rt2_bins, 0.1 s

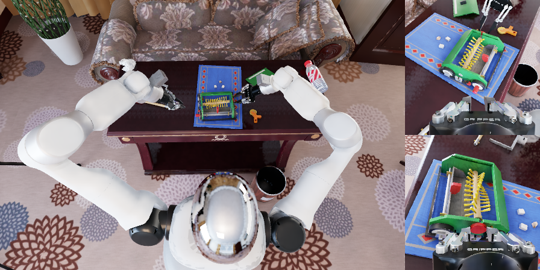R 639 -87 63, 12 63 -77, 96 13 26, 29. L 517 164 171, 31 -49 -82, -85 -53 0, 23. Camera -84 43 1054, 46 2 -89, 6 -100 1

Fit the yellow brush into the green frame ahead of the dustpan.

0 128 128 126 130 128 128 255 128 128 128 128 128 128 196
